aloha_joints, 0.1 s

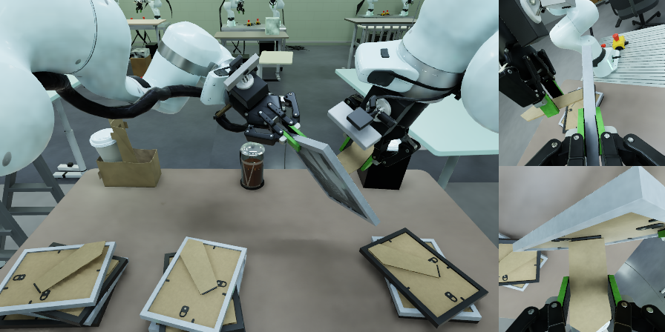R joints 48 -35 -12 -139 -15 126 -82, 395 -156 291, 36 16 -92, 70 60 38, 48. L joints -33 20 11 -88 -65 74 151, 411 -46 311, -67 -65 -36, -45 74 -50, 14. Camera -68 47 565, 84 0 -54, 0 -100 0
[-0.583, 0.351, 0.188, -1.529, -1.143, 1.294, 2.632, 0.16, 0.841, -0.607, -0.212, -2.430, -0.263, 2.196, -1.436, 0.54]

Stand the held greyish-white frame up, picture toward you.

[-0.583, 0.352, 0.189, -1.530, -1.143, 1.295, 2.632, 0.00, 0.839, -0.614, -0.211, -2.417, -0.261, 2.179, -1.443, 0.81]
